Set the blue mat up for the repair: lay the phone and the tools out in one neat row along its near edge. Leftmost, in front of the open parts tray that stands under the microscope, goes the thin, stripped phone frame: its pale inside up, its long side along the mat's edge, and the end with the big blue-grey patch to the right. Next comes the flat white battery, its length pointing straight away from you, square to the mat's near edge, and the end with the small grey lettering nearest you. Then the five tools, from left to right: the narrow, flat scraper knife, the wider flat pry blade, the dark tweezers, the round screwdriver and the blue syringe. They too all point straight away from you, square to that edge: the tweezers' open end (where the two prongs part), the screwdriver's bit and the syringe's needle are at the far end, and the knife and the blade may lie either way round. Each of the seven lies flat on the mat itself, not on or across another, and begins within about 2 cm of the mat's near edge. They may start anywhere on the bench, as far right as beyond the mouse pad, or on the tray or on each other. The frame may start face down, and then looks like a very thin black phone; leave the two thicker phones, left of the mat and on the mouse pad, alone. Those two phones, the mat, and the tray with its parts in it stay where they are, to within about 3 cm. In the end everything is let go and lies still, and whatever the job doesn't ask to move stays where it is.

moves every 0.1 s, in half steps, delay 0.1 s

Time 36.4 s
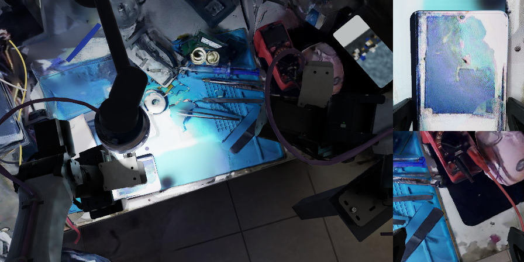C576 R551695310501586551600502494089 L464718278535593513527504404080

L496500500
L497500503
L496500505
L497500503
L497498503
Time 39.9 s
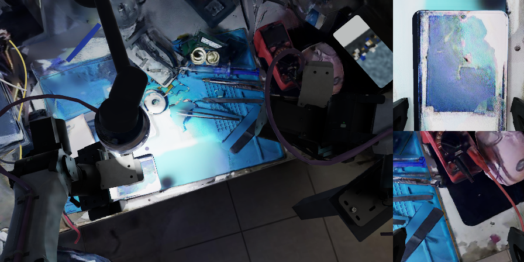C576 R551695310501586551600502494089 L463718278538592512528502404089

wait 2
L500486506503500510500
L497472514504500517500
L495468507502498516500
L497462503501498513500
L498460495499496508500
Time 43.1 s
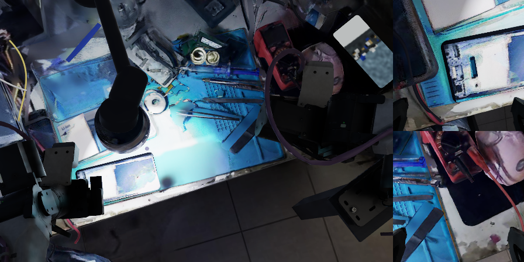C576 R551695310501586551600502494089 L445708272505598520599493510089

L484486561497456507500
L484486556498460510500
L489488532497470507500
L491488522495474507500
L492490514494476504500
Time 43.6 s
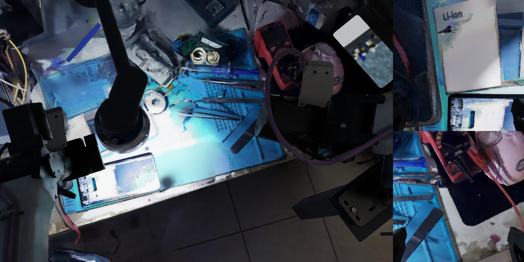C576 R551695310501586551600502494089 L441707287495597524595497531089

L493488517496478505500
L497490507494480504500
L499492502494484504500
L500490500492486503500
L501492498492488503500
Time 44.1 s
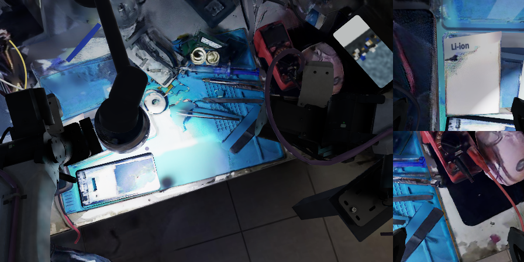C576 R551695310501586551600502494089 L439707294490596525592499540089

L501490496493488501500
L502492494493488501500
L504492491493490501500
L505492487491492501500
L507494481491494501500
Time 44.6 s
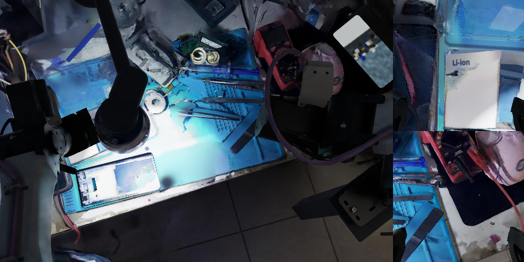C576 R551695310501586551600502494089 L438707297488596526590500544089

L508492480491494501500
L509492478491496501500
L509494478491496501500
L507492481492498499500
L503490486494498500500
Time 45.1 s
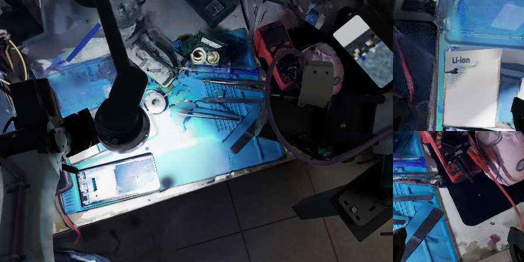C576 R551695310501586551600502494089 L439707296487597522589501545089

L501490492
L499490497
L500492500
L499492502
L499492504
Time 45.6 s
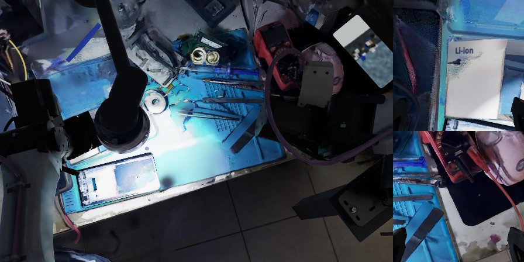C576 R551695310501586551600502494089 L439707294487597520589503546089

L500492504
L500492504
L499492504
L499492504
L500492504
L499494504
L499496502
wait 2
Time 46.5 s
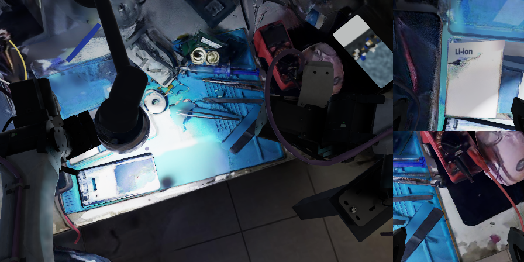C576 R551695310501586551600502494089 L439706294487597521589502546089

hold
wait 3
L504504523500502500493
L507506542500502500493
L509508553
L511542532493502497500
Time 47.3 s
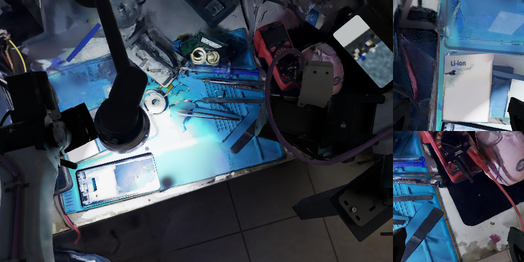C576 R551695310501586551600502494089 L439701300486595526589501545083

L508570501486500497500
L504574484484498496500
L502570484486498497500
L502568486488498497500
L503570486488498497500
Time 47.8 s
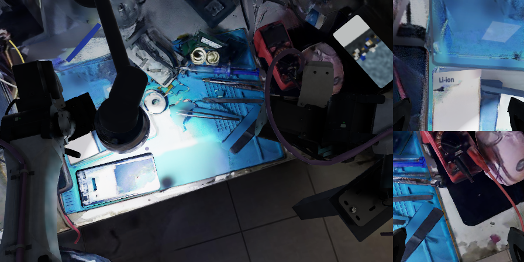C576 R551695310501586551600502494089 L440704304486595527590501544083

L502570486486498497500
L502568486486498497500
L502568486488498497500
L503566486488498497500
L504562484488498497500
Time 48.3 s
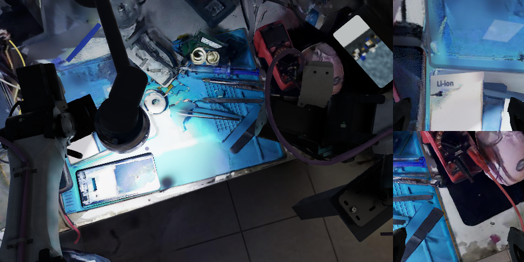C576 R551695310501586551600502494089 L440707304486595527590501544083

L502556486488498497500
L502554484488498497500
L502554484488498497500
L503554482486498497500
L503554482486498497500
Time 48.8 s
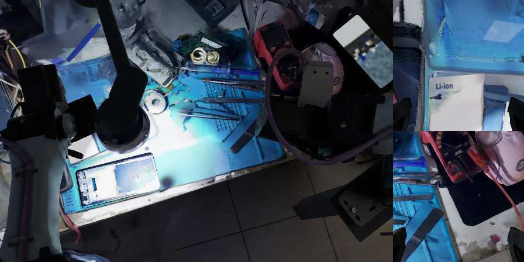C576 R551695310501586551600502494089 L440708304486595527590501544083

L502546484488498497500
L503530488493498497500
L500508496
hold
hold
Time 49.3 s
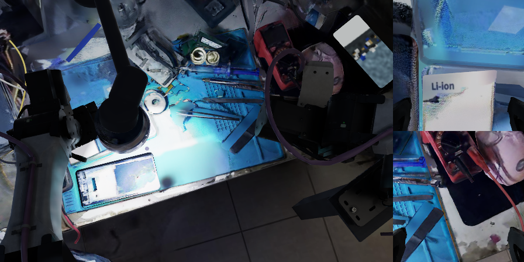C576 R551695310501586551600502494089 L440714302487597522590502544083

L500500500500500500494
L500500500500500500494
L500500500500500500488
L500500500500500500488
L500500500500500500488
L500500500500500500488
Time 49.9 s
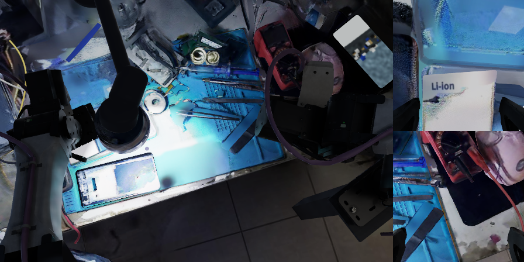C576 R551695310501586551600502494089 L440714302487597522590502545065

L500500500500500500488
L500500500500500500488
L500500500500500500494
L500500500500500500494
L500484500500500500494
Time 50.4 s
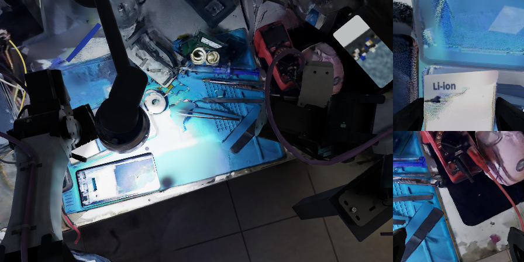C576 R551695310501586551600502494089 L440714302487597522589502545061

L500468500500500500504
L500450500
L500432500
L500436506
L500444506
L499456504
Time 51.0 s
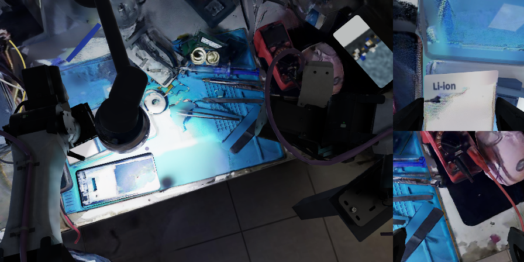C576 R551695310501586551600502494089 L440711301488597519589503545061

L498456506506500502500
L498456510507500503500
L497456512508500501500
L497458512510500502500
L498464510508500501500
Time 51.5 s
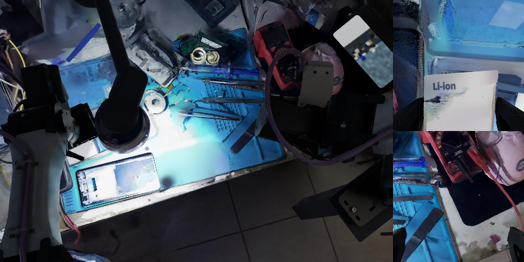C576 R551695310501586551600502494089 L440709301488597519589503545061

L500474506
L499490504
hold
L501506498
L501506498
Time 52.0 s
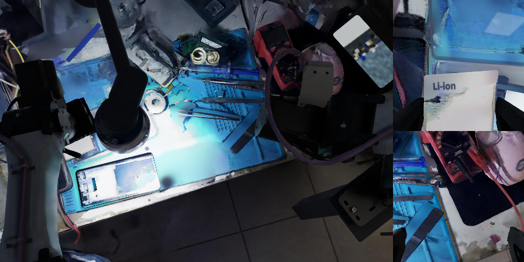C576 R551695310501586551600502494089 L440705302487597522589502545061

L501506498
L501506498
L503506499
L503506499
L503506499
L501506498
L501506498
L504508474499516502500
L508510447499534502500
L510506426499548502500
L504490431506556502500
L500482442509560504500
L504488441509562504500
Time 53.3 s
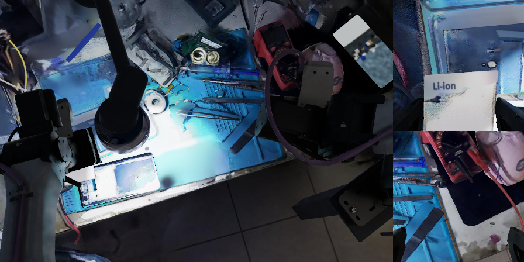C576 R551695310501586551600502494089 L442708289492598520596502527061

L513496441507564503500
L516500438506564502500
L520500439506566502500
L524500441506566502500
L530502441506566500500
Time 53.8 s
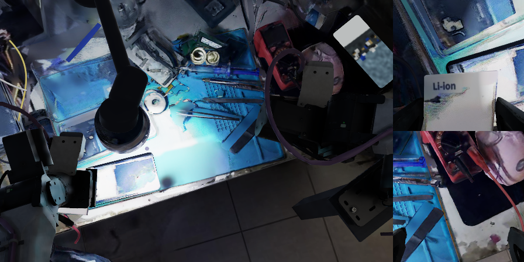C576 R551695310501586551600502494089 L445708274499598522600502492061

L537504441506566500500
L545504447504564500500
L552504450504564500500
L562502458504564500500
L573504458503566499500
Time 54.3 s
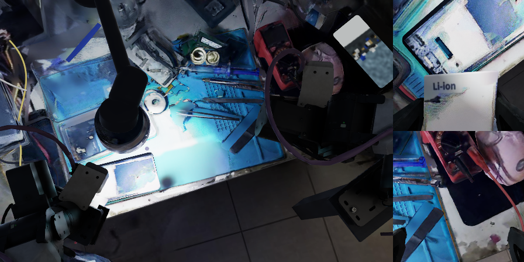C576 R551695310501586551600502494089 L451709263506597522591504458061

L585502465501566496500
L591502467500564496500
L596500472498562495500
L598500475498562495500
L601498480498560495500
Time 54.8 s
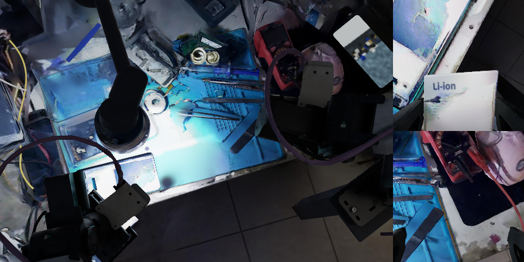C576 R551695310501586551600502494089 L468708258514597519565505424061

L600498482497558497500
L597496489495558496500
L593494499495556496500
L587492514497556497500
L584496521495556496500
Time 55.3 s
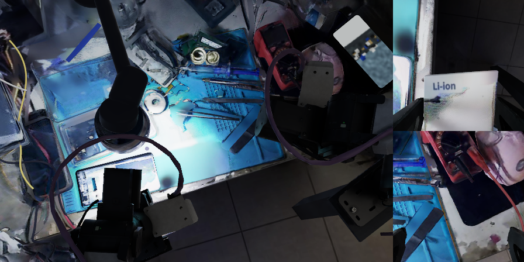C576 R551695310501586551600502494089 L485707258519597514537506407061

L578500525495558496500
L572502529493558497500
L560506537493558497500
L553510545493560497500
L540516551492560499500
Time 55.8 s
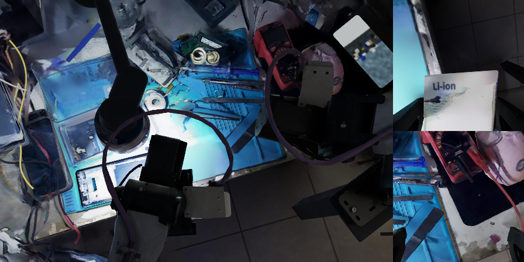C576 R551695310501586551600502494089 L499706267522597507504507400061

L535518553490562498500
L530522553489564500500
L527522552489564500500
L526524543487564499500
L523522529486560498500
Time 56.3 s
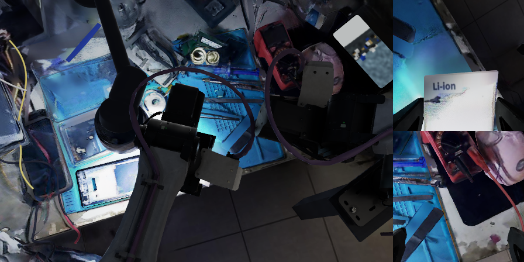C576 R551695310501586551600502494089 L505708285522598501470508405061

L518522509485550500500
L512532486483534500500
L507540471483522500500
L504540469483514500500
L504542474486510498500
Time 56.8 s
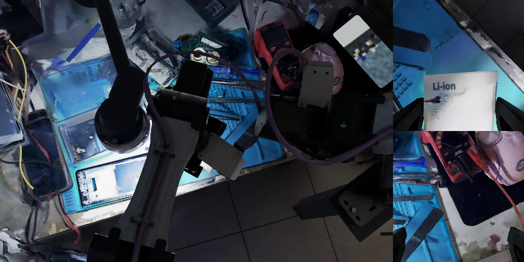C576 R551695310501586551600502494089 L507710291521598496450507414061

L504544474486508498500
L503548475487506499500
L505546476487506499500
L504546478487504499500
L506546479487504499500
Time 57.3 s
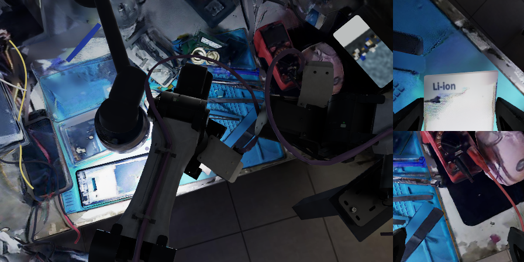C576 R551695310501586551600502494089 L507713291521598495449507414061

L504546478487504499500
L504542478487504499500
L504536478487504499500
L504532478487504499500
L505530476487504499500
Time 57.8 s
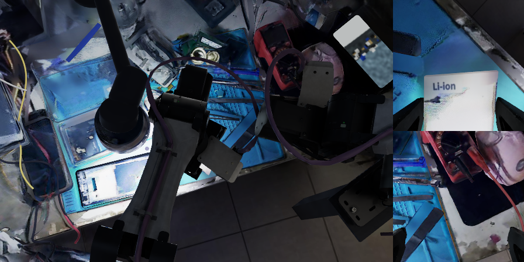C576 R551695310501586551600502494089 L507715291521598496449507414061

L503530475486504498500
L503530475486504498500
L503528475487504499500
L504516480490504498500
L503504486494502498500
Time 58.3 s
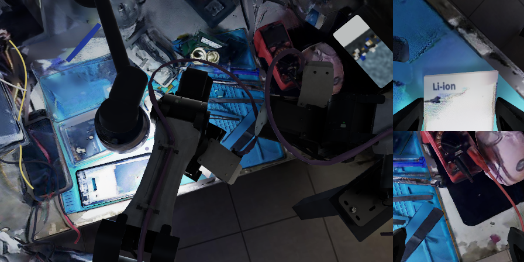C576 R551695310501586551600502494089 L507718290521597492449504414061

L503502486494502500500
L502502490
L500502494
hold
hold
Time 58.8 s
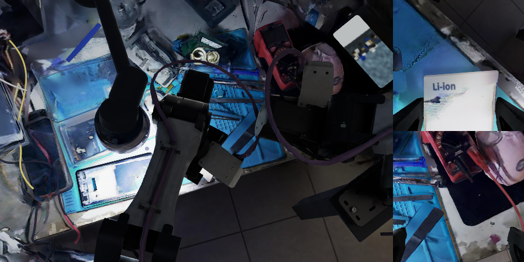C576 R551695310501586551600502494089 L508719288521597489447502415061

hold
L499500502500500500514
L499500502500500500510
L499500502500500500507
hold
